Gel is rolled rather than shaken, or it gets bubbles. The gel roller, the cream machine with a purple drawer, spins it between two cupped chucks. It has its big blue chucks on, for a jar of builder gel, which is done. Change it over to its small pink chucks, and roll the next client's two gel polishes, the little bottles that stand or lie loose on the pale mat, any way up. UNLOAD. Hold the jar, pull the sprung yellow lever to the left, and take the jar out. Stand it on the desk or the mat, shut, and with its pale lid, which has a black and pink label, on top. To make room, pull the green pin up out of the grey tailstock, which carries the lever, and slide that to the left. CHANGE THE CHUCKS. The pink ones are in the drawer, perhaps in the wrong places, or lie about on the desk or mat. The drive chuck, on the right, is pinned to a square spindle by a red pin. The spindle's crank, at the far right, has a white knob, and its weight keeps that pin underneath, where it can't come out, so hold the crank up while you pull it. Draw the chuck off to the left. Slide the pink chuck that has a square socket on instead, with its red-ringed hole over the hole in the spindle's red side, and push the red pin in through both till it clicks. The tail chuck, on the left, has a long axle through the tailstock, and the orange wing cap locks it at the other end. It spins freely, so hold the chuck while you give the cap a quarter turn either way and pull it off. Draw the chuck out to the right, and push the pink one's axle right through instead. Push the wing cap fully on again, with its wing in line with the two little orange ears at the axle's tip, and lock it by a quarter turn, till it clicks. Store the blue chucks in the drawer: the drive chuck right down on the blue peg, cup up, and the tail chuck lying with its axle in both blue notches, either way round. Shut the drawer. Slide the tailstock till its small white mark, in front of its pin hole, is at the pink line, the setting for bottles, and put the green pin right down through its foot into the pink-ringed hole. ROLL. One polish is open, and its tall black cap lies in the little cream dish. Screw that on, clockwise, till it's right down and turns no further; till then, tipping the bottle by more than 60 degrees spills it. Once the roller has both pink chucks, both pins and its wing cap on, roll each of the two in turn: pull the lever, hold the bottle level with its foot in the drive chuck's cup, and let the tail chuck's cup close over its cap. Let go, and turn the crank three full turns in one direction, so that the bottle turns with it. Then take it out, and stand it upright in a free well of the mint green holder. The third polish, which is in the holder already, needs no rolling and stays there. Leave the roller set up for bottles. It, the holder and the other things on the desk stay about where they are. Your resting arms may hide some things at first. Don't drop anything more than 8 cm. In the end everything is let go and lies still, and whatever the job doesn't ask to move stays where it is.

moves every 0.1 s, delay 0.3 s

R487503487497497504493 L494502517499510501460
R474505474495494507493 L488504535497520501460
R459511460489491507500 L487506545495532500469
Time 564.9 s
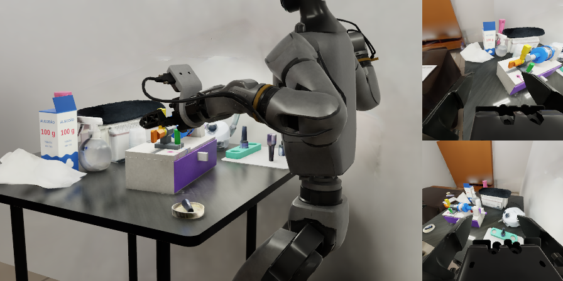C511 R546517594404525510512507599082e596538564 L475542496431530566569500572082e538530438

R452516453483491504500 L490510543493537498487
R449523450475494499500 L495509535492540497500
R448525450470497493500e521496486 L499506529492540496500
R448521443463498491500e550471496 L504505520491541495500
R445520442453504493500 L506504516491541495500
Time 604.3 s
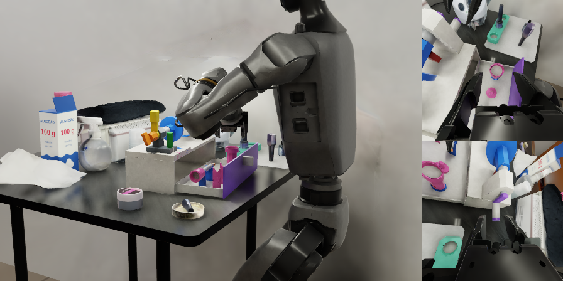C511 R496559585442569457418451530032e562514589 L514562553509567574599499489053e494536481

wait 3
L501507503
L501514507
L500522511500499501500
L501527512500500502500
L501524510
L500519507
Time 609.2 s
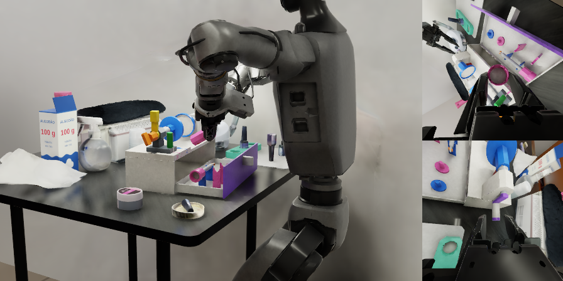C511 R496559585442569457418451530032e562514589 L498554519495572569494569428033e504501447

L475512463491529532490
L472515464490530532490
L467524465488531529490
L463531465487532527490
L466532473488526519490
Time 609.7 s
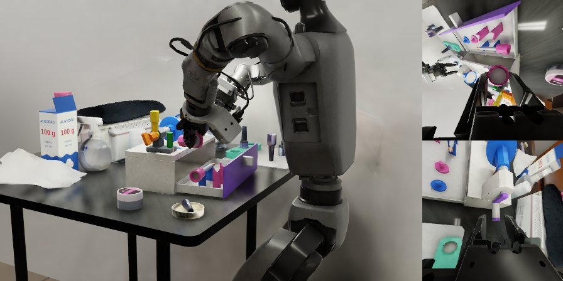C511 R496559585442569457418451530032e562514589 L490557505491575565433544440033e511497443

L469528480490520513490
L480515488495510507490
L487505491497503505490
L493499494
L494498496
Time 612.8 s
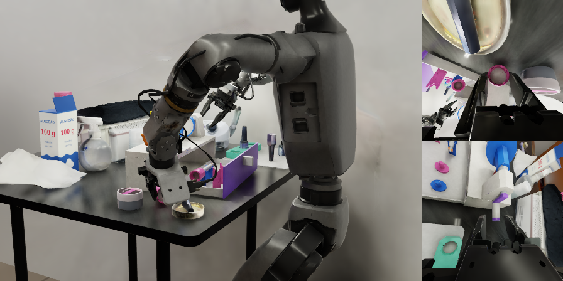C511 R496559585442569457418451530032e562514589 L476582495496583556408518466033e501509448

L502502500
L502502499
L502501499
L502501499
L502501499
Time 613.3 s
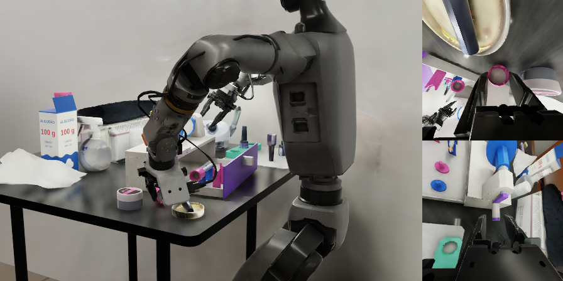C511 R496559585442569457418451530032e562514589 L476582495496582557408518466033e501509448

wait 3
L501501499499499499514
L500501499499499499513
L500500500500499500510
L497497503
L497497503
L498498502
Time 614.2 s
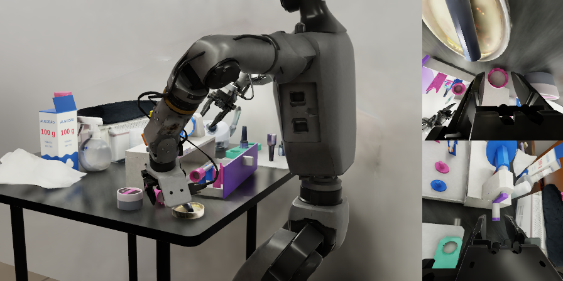C511 R496559585442569457418451530032e562514589 L477583494497584554408519465045e501509448

L499488498
L500477494
L511468506498506500483
L523466520496513500483
L536475538491522503490
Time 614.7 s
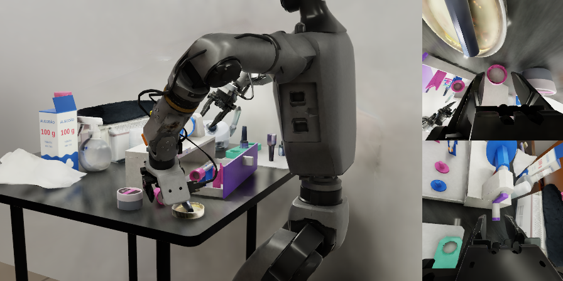C511 R496559585442569457418451530032e562514589 L476579493494583555408517465045e501507448

L542485546486527506500
L541490549481530511500
L536491542478529515500
L528493531475527519500
L521493524473524520500
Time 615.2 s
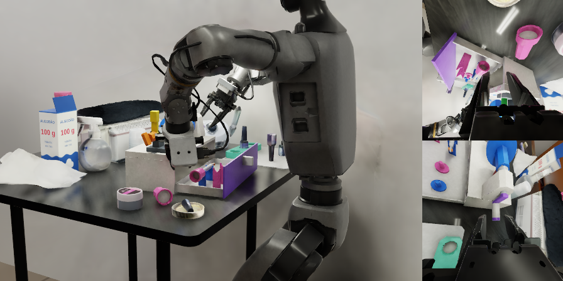C511 R496559585442569457418451530032e562514589 L489568512504589545400507495028e497504456

L511495513476517517500
L505498505480511512500
L500500498488504506500
L498500498495501503500
L498499498
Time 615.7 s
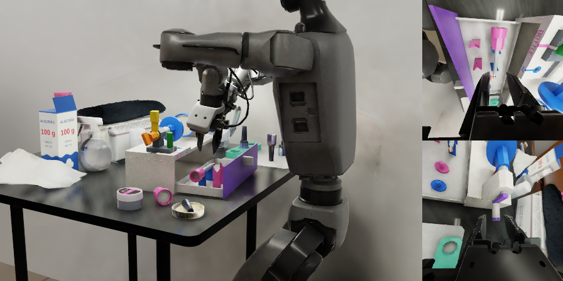C511 R496559585442569457418451530032e562514589 L498565525490599514406486532028e486504485

L499498500
hold
L499498502
hold
hold
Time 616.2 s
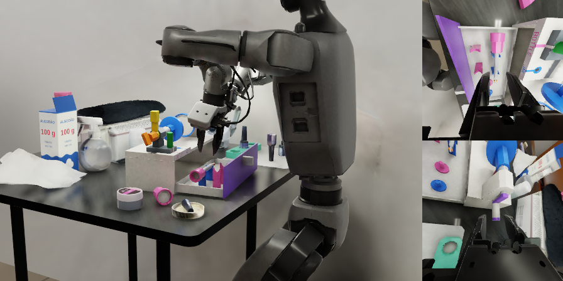C511 R496559585442569457418451530032e562514589 L498565525488599509407486533028e486503490

hold
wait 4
L500506500
L499511500
L499518501499500500500
L498521502
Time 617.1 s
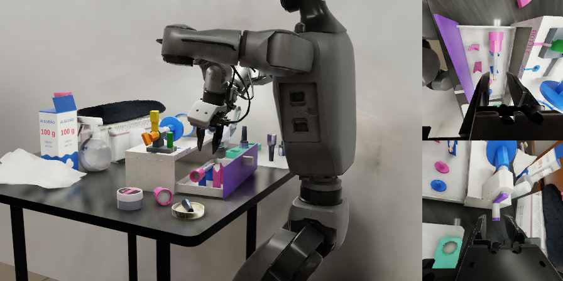C511 R496559585442569457418451530032e562514589 L498565525488599509407485534028e486504490

L498522503499500499500
L496522502e501510504
L497517502e501506504
L498514501
L499508502
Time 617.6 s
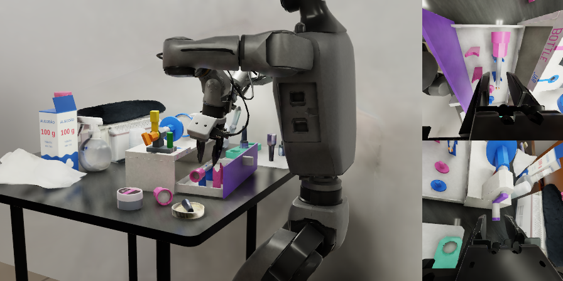C511 R496559585442569457418451530032e562514589 L498573525489599507407488535028e486509491

L500504501
hold
hold
L501501500500500499472
L501501500500500499472
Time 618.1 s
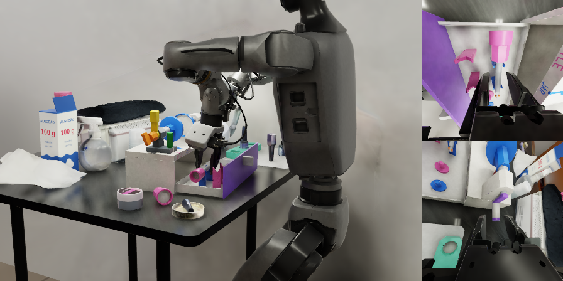C511 R496559585442569457418451530032e562514589 L497577526489599507407487535028e486510492

L501501500500500500486
L501501500500500500491
L501501500500500500491
L501501500500500500491
hold
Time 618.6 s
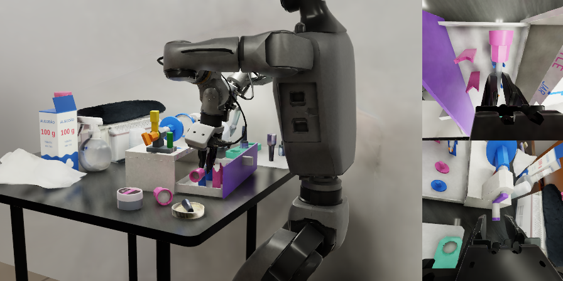C511 R496559585442569457418451530032e562514589 L497577526489599507407487535010e486510492

hold
L502501499
L502501499
hold
L501491500
L501482500
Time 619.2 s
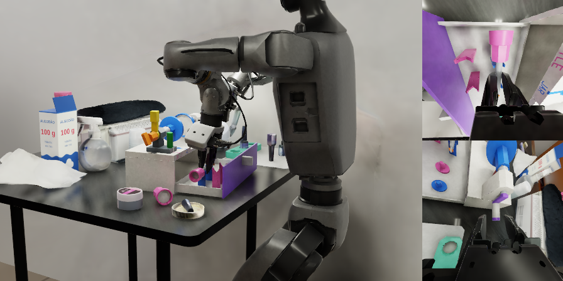C511 R496559585442569457418451530032e562514589 L497577526488599508407486535010e486510492

L501468499500496497491
L501461498500493497491
L505469496499479493491
L510481495497467489491
L510490494495458489491
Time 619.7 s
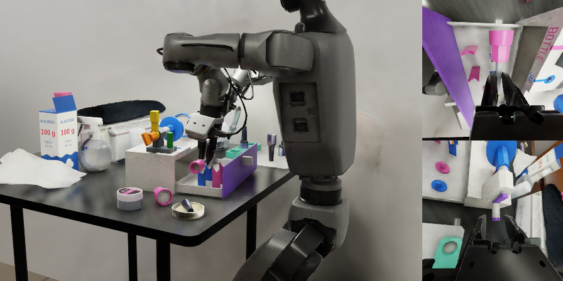C511 R496559585442569457418451530032e562514589 L496568526489599507405488530010e487504492

L508492495494455491491
L507495495492454493491
L506496495492454495491
L506497495491454497491
L506497496491454498491
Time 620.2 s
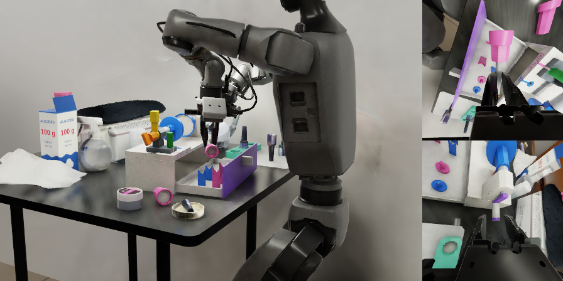C511 R496559585442569457418451530032e562514589 L500562523500600497403499475010e488496491

L506497495491454498491
L505498496491455499491e499501496
L505498497491455501491e498503496
L505498498491455501491
L504498499492455502491
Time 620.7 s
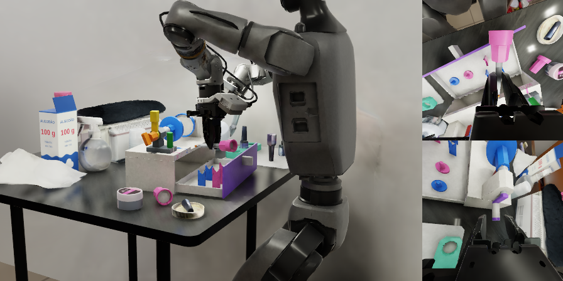C511 R496559585442569457418451530032e562514589 L502562521508599486441494420010e488493491

L504499498493455502491
L504499498493455503491
L504499499493455504491
L503500499494455505491
L503500499494455505491e498507500
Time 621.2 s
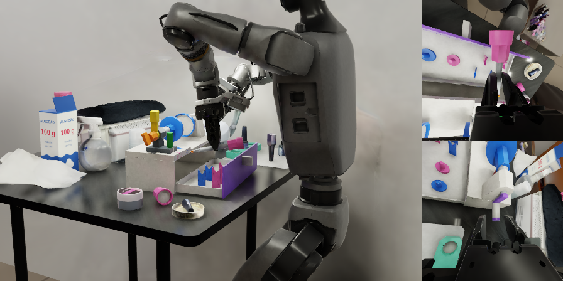C511 R496559585442569457418451530032e562514589 L504563519517597481505480402010e488494491

L503500499494455505491e497511499
L503500499495455505491
L502499499495456506491
L502500499495456506491
L501504500497469504491
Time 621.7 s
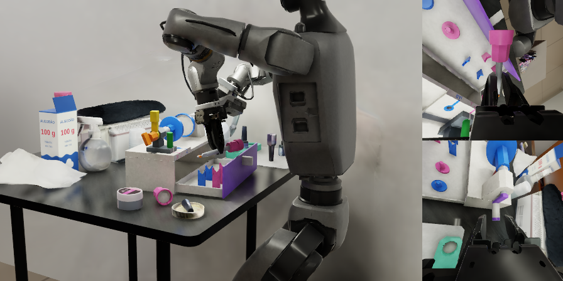C511 R496559585442569457418451530032e562514589 L507564518522596485567474430010e487498491

L502507500499483502491
L499505503501494502491
L500501503e501496502
L499498504e501493501
L500498503
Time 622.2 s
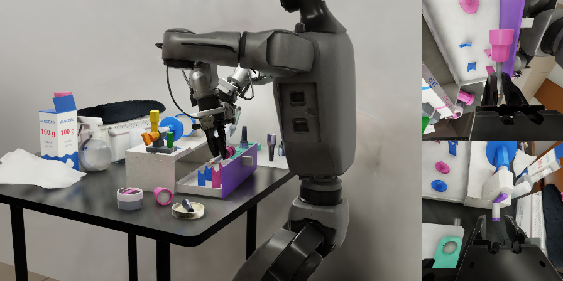C511 R496559585442569457418451530032e562514589 L507568517522597488590475465010e486504491

L500499503
L499498504
L499498503
L499498502
hold
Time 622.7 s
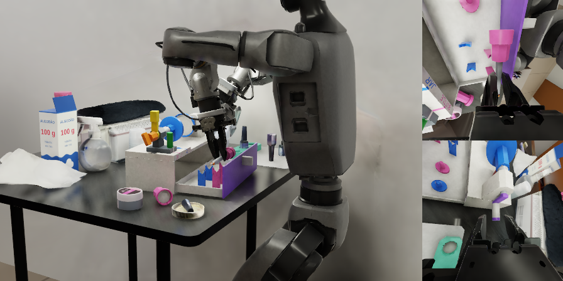C511 R496559585442569457418451530032e562514589 L508568517521597488591476465010e486504491

hold
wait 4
L500504501499500501491
L499508501498500502491
L499512500497500502491
L499515498497499501491
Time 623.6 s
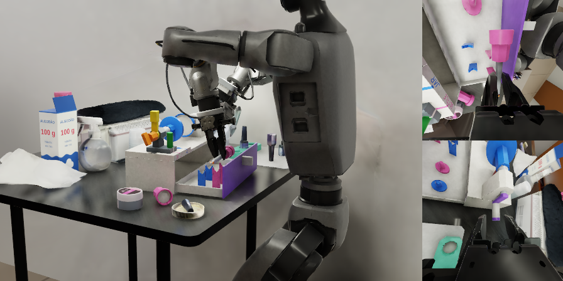C511 R496559585442569457418451530032e562514589 L507568518521597489591477465010e486504491

L499513498e501501505
L498510499e501498504
L498506498
L500504498
L500502499
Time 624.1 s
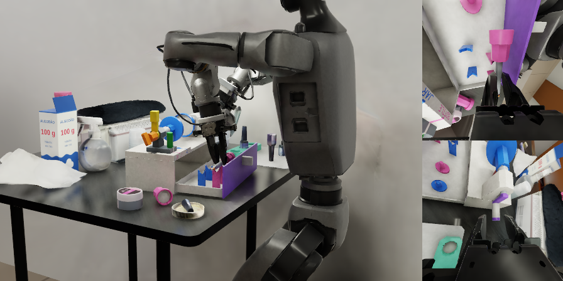C511 R496559585442569457418451530032e562514589 L507572519519597488591477466010e487505493

L500502499
hold
hold
hold
hold
hold
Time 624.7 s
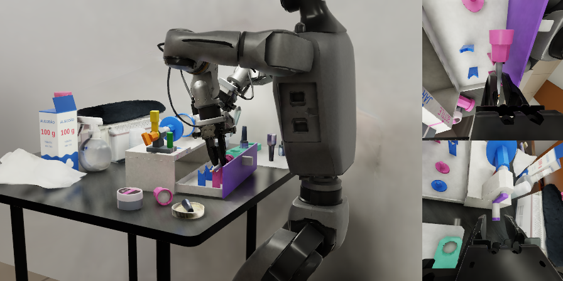C511 R496559585442569457418451530032e562515589 L507573518519597487591477466010e487505494

R495505497
R489511494
R486515494
R487517496502501499500
R493511499
R498506501
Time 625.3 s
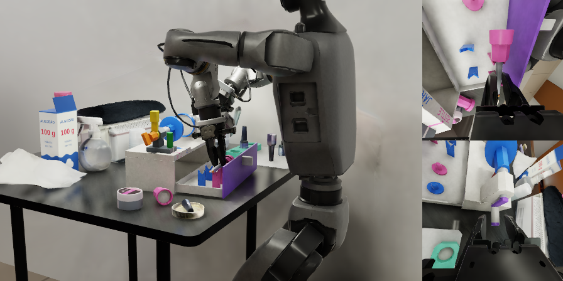C511 R493562583442568455419450530032e560516589 L507573518519597487591477466010e487505494

R500502502
R500502502
R500502501501501499495
R501501500501500499495
R501501500501500500495
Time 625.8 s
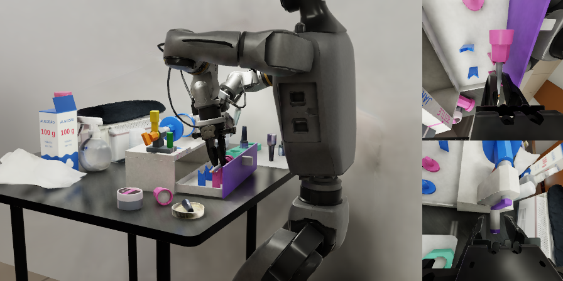C511 R491564583442569457419450530031e558518588 L507573518519597487591477466010e487505494

R500500500500500500495
R500500500500500500495
R500500500500500500495
R500500500500500500495
R500500500500500500495
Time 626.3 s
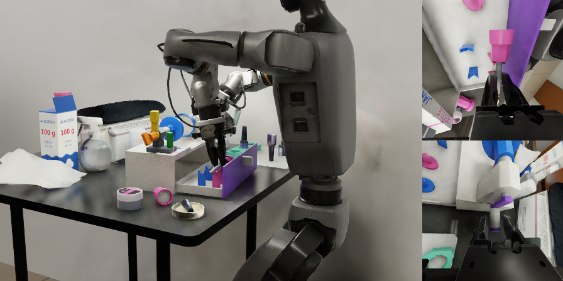C511 R491565583442570458419450530023e558518588 L507573518519597487591477466010e487505494

R500500500500500500495
R500500500500500500495
R500500500500500500495
R500500500500500500495
R500500500500500500495
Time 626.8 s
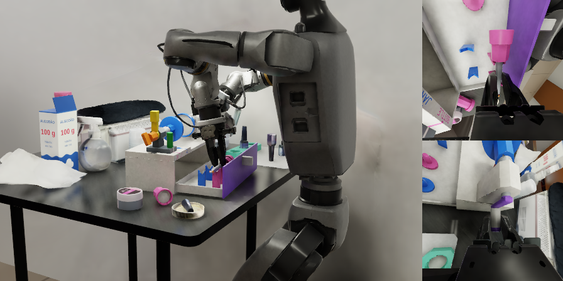C511 R491565583442570458419450530016e558518588 L507573518519597487591477466010e487505494

R500500500500500500508
hold
hold
hold
R506500498 L500500500500500500515
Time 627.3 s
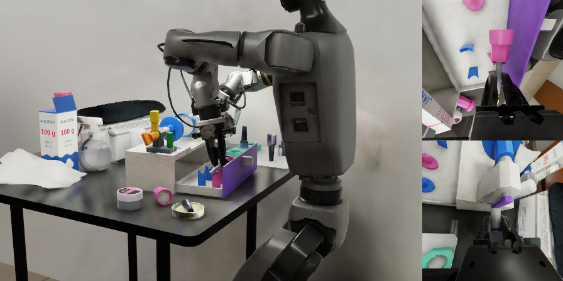C511 R491565583442570458419450530016e558518588 L507573518519597487591477466010e487505494

R511500496 L500500500500500500515
R515495494 L498488501500500501511
R517491493 L497477502
R514486494 L496465506507501502500
R511482495 L496460509514502503500
